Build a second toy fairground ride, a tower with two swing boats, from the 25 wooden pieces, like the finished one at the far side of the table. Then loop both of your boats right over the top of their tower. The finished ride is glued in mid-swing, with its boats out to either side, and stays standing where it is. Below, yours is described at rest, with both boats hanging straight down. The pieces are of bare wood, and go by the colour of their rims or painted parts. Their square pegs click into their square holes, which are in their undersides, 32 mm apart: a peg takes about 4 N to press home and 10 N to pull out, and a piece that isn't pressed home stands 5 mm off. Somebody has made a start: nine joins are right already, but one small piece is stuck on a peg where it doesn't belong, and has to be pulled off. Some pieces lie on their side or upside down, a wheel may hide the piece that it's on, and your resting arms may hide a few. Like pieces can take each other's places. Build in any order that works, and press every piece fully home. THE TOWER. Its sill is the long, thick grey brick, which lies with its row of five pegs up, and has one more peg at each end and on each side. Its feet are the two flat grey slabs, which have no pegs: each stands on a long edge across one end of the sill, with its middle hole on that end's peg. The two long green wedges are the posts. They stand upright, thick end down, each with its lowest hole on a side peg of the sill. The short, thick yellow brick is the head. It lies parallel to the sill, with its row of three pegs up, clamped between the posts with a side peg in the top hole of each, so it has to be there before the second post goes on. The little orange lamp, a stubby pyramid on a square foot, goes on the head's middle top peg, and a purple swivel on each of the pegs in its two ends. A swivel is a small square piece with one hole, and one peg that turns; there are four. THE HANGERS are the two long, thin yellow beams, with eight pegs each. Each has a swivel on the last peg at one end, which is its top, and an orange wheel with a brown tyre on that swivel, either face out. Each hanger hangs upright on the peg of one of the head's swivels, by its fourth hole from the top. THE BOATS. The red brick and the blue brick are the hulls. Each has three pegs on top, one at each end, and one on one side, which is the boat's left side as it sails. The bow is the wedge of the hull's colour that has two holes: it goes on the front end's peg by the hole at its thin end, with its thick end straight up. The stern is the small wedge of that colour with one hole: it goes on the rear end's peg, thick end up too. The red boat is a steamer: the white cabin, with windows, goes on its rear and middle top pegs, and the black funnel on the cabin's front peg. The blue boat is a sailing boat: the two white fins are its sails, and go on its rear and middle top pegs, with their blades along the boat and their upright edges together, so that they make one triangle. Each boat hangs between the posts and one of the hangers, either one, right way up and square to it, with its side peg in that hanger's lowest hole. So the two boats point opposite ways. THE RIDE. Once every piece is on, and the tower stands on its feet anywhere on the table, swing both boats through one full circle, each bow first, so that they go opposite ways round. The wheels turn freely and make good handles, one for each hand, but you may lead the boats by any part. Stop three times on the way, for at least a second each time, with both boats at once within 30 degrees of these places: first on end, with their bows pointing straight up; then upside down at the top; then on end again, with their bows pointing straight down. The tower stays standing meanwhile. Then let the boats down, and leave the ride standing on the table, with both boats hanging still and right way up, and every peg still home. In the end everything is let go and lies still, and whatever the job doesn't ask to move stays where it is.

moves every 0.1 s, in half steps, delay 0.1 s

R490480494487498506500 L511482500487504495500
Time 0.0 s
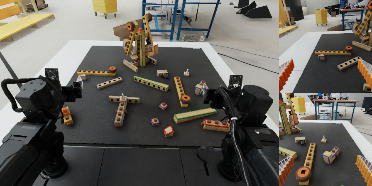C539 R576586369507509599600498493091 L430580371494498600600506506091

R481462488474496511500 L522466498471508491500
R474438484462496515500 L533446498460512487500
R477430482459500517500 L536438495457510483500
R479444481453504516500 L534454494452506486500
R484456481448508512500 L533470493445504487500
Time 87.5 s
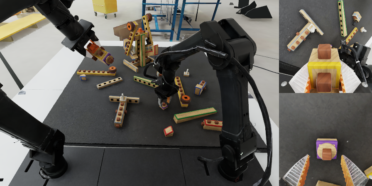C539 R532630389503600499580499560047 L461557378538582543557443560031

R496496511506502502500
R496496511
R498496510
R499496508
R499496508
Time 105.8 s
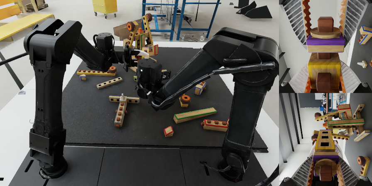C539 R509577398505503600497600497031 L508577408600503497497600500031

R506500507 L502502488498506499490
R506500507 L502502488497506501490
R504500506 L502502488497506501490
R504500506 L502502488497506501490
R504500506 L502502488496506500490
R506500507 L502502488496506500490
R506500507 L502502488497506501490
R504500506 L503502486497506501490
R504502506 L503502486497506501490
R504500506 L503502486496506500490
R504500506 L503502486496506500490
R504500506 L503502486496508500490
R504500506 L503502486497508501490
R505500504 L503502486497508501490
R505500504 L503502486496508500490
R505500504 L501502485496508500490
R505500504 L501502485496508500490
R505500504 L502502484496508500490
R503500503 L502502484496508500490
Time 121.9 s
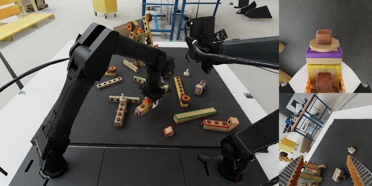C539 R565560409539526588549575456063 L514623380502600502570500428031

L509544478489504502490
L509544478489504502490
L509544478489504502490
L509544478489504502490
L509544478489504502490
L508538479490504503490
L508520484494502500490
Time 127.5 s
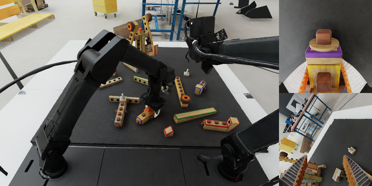C539 R565560409539526588549575456046 L515635377502600499568498427052

L500498500
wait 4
L501472503
L503448503
L499420508503498499500
L495392513503496497500
L494384517507496494500
L481372523510492491500
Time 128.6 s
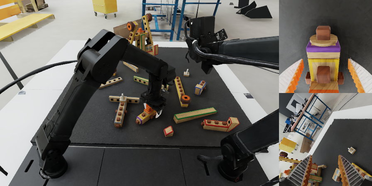C539 R565560409539526588549575456039 L515631377501600498568498427063

L468370528511490489500
L458368535511486489500
L461392534510488491500
L456394530510488491500
L453394527510488491500
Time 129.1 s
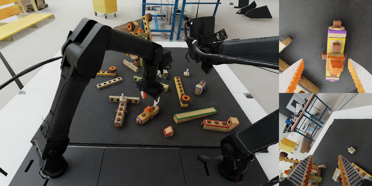C539 R565560409539526588549575456039 L511616381506600503572497430063

L446382529513486488500
L452396524512488490500
L449398521512488490500
L443402514512486490500
L434398515512484490500
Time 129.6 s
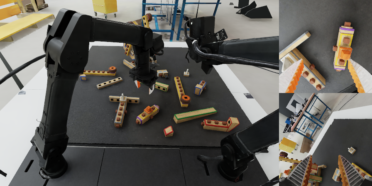C539 R565560409539526588549575456039 L505603386512599509576497436063

L440412511512486492500
R479506509493494497500 L436414505512486492500
R458510520487486495500 L434418500511486494500
R442518529481482495500 L423412500512484492500
R446528524479482494500 L433420502511486494500
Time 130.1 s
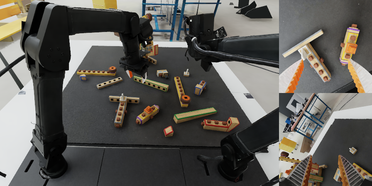C539 R564559411538527588549575456039 L496590389516597517581497442063

R443538519476480491500 L431420495514486492500
R440540516474480490500 L431424491513486494500
R428540520472476489500 L421418489516484493500
R443536514476480489500 L433426491514486492500
R443540510475480488500 L430426486516486493500
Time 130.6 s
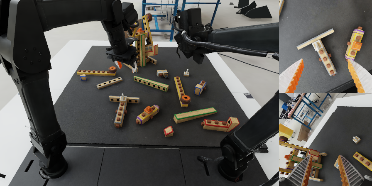C539 R553561416529536589556569454039 L485578389519595526586496449063

R441544509473480487500 L428428481515486495500
R428544513471476487500 L419424477516484493500
R444544506475480486500 L430432482515486495500
R444548500473480485500 L430434475517486496500
R441548499473480485500 L431436469517486496500
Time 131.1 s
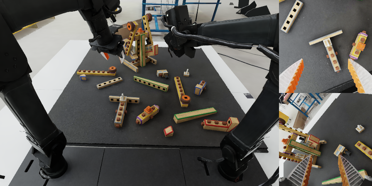C539 R542565419521545587563562453039 L474567388521591536590496457063

R428548502472476485500 L419432465517482494500
R444546500475480486500 L430438471517484496500
R448550495473480485500 L432440465519484496500
R446552490473480485500 L432444459519484496500
R433552491472476485500 L422442453520482497500
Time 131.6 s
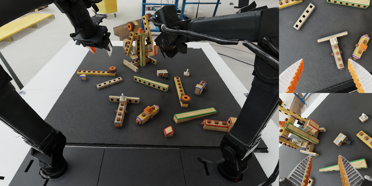C539 R532569420514554583571553454039 L464558383521587545593496465063

R444550489475480486500 L433444462519484496500
R447554486473480485500 L436446456520484497500
R447556482472480485500 L433452451520482499500
R436558482470476484500 L426450442522480498500
R450554481474480484500 L438454448520484499500
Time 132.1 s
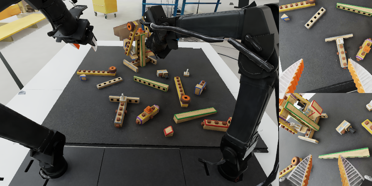C539 R520573419507563578578545456039 L452551376519581555596495474063

R454558476474480484500 L442456444522482500500
R452560473472480483500 L444464440522482500500
R442560471470478482500 L435462430523478500500
R452556473474480484500 L443464442522480500500
R452564464470478482500 L463472462515486501500
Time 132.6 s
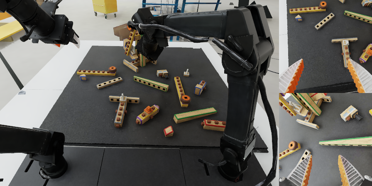C539 R509578417502571570584537460039 L443544365515573566599495484063

R446568458467476481500 L480486484507492503500
R447564460469478481500 L485494494503494503500
R442572450466476478500 L487492495503494503500
R448578441464474477500 L487492495505494504500
R456572447466476478500 L487490495506494502500
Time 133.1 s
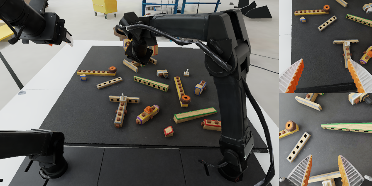C539 R498584413499580560590527467039 L441542362513571569599495486063

R458576437464476476500 L485488494506494502500
R458576432463476475500 L485488494506494502500
R463572434466478476500 L487488495506494502500
R466576427464476476500 L485488494507494503500
R476578424463478473500 L485488494507494503500
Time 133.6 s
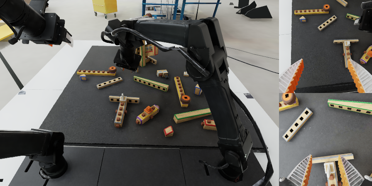C539 R486592404497588547596516476039 L441542362513571569599495486063

R476574429464478476500 L487488495506494502500
R490564443472484478500 L487488495507496503500
R501564453476486480500 L487488495507494503500
R507564466479490481500 L487488495507494503500
R504566472483490483500 L487486495507494503500
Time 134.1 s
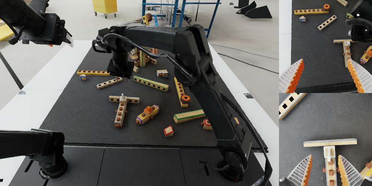C539 R480599397499593536598507483039 L441543362513572568599495486063

R504566474483490483500 L484486496507494503500
R504562472484490485500 L484486496507494503500
R504558474486492486500 L487486495507494503500
R504556474486492486500 L487486495507494503500
R504562474486492486500 L487486495507494503500
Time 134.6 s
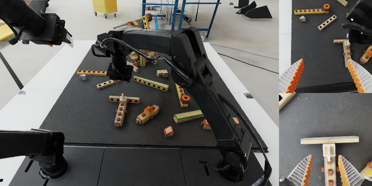C539 R480603395500594533599505485039 L441543362513572568599495486063

R504564474486492486500 L484486496507494503500
R505558476486492486500 L484486496507494503500
R506554479488494487500 L487486495507494503500
R508550479488494487500 L487486495507494503500
R508546479490494488500 L487486495507494503500
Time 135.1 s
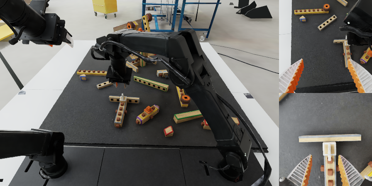C539 R479606394501595531599503486039 L441543362513572568599495486063

R507542481490494488500 L484486496507494503500
R507540481492494488500 L485486494507494503500
R507540481492494488500 L485486494507494503500
R507540481492494488500 L487486495507494503500
R509540482492494488500 L487486495507494503500
R509540482492494488500 L487486495507494503500
R509538482491496490500 L485486494507494503500
R510536485491496490500 L484486496507494503500
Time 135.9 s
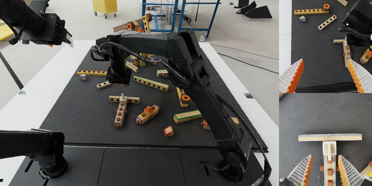C539 R479607394501595530599502487039 L441543362513572568599495486063

R510536485491498490500 L487486495507494503500
R510536485491498490500 L487486495507496503500
R510536485491498490500 L487486495507496503500
R510534485491498490500 L487486495506496502500
R509532487493498491500 L489488496506496502500
R509528487493498491500 L489486496507496503500
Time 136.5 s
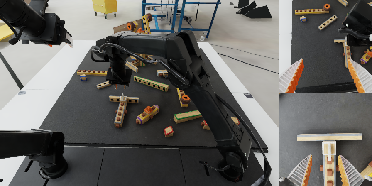C539 R479609394502596529599501487039 L440543362513572568599495487063

R509522487494498493500 L490486494507496503500
R509520487494498493500 L490486494507496503500
R509520487494498493500 L489486496507496503500
R509518488494498493500 L489486496507496503500
R509518488494498493500 L489486496507496503500
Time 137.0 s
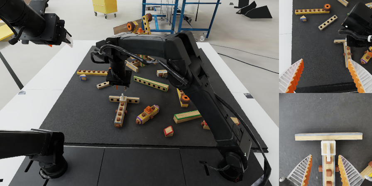C539 R479610393503596529599501488039 L440543362513572568599495487063

R509518488494498493500 L490486494507496503500
R509518488494498493500 L489486496507496503500
R509516488496498494500 L491486496507496503500
R508516490496498494500 L489486496507496503500
R508514490496498494500 L489486496507496503500
R505508493 L489486496507496503500
R505508493 L491486496507496503500
R505508493 L490486494507496503500
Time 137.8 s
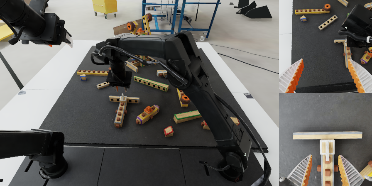C539 R479611393504596528599500488039 L440543362513572568599495487063

R505508493 L489486496507496503500
R504508495 L489486496507496503500
R504506495 L489486496506496502500
R504506495 L489486496507496503500
R503502497 L491486495507496503500
